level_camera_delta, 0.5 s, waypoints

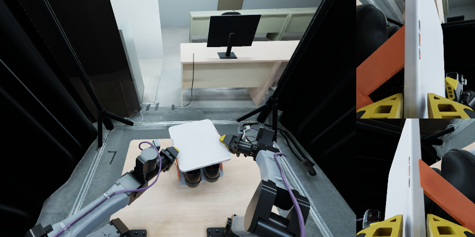R 199 574 407, -77 28 58, 36 93 3, 18. L -25 575 346, 62 33 72, 34 -93 13, 19. Camera 796, -2 71 70, 100 2 0

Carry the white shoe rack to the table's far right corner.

R666478511516519499482 L660491558513525504481
